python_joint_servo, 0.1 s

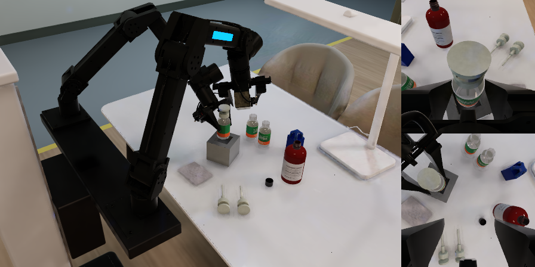R joints 21 115 94 -51 2 148, 433 -94 274, 29 11 -95, 77 -62 16, 65. L joints -16 138 82 -6 48 -124, 430 -9 141, 8 -78 -62, -100 -10 0, 44. Camera -269 -857 871, 47 67 -57, 82 -58 0
right.servo_j([0.361, 1.999, 1.646, -0.885, 0.037, 2.581])
right.gripper.move(0.065)
left.servo_j([-0.285, 2.405, 1.437, -0.109, 0.830, -2.161])
left.gripper.move(0.044)

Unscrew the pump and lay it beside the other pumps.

right.servo_j([0.364, 2.008, 1.652, -0.895, 0.037, 2.589])
right.gripper.move(0.063)
left.servo_j([-0.287, 2.408, 1.437, -0.103, 0.823, -2.165])
left.gripper.move(0.030)
